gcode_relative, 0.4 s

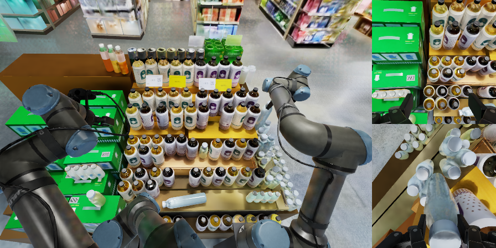R 741 -564 472, 13 12 -98, -70 71 0, 52. L 377 371 705, 47 -1 -88, 2 -100 3, 88. Camera -76 28 1259, 64 -2 -77, -1 -100 2

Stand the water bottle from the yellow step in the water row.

T1 G91 G1 X-0.4 Y0.1 Z-23.7 A0.0 B0.0 C0.0 S11.7
